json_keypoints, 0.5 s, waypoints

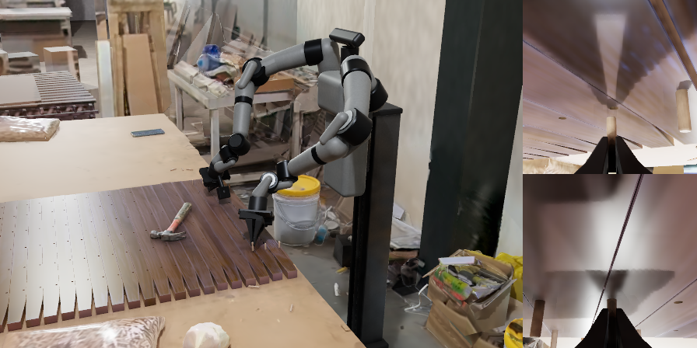R 412 -241 42, 9 -57 -82, 99 14 1, 4. L 411 255 52, 32 54 -78, -87 50 -1, 4. Camera 902 1708 826, -31 -89 -34, -94 34 0
{"right": {"points": [400.8, -173.2, 140.4, 399.8, -242.9, 42.0, 423.5, -239.5, 42.2]}, "left": {"points": [373.0, 190.1, 145.9, 400.7, 261.0, 52.4, 421.5, 249.0, 52.5]}}

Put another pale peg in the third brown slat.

{"right": {"points": [401.7, -175.1, 141.3, 402.5, -244.6, 42.9, 423.0, -241.7, 43.2]}, "left": {"points": [371.9, 189.7, 139.1, 399.8, 259.8, 45.1, 418.2, 249.3, 45.1]}}
